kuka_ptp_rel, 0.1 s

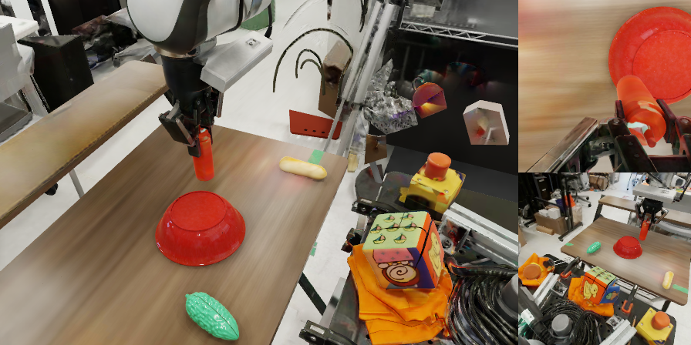R joints 12 30 -16 -108 10 135 -10, 626 -33 150, -3 0 -100, 0 100 0, 34. Camera 275 431 570, 35 -68 -64, -89 -46 0

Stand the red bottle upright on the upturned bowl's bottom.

PTP_REL {A1 0.64, A2 -0.25, A3 -0.02, A4 -0.62, A5 -0.29, A6 0.59, A7 0.76}
GRIP(0.0)
